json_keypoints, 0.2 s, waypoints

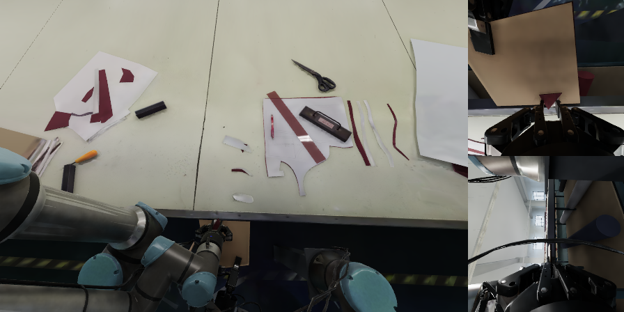R 29 -17 -6, 96 -29 0, 0 -1 -100, 5. L 155 72 9, 52 -1 -85, 3 100 0, 29. Camera 122 -10 794, 39 3 -92, 4 -100 -1
{"right": {"points": [-86.0, 17.8, -6.2, 28.8, -17.3, 6.3, 28.8, -17.4, -18.3]}, "left": {"points": [92.1, 73.3, 111.8, 155.3, 96.5, 9.4, 153.8, 47.0, 9.2]}}

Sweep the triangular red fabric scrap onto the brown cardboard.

{"right": {"points": [-85.8, 17.6, -6.5, 29.0, -17.5, 3.8, 29.0, -17.6, -16.2]}, "left": {"points": [84.3, 72.6, 115.2, 143.0, 95.5, 10.2, 141.5, 46.3, 10.1]}}
